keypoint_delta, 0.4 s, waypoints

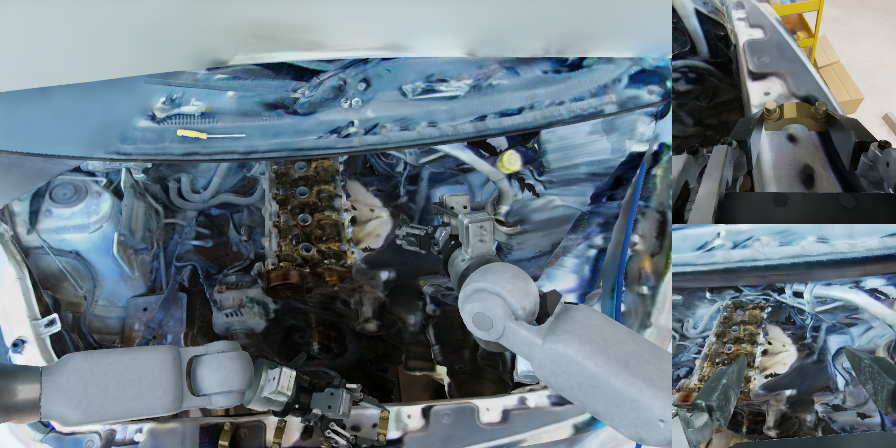R 144 844 507, -17 58 80, 98 1 21, 88. L 62 1017 185, 85 50 -17, -19 1 -98, 54. Camera 1960, -1 87 50, 100 1 0

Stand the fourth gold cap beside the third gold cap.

L500503499497499486502500514
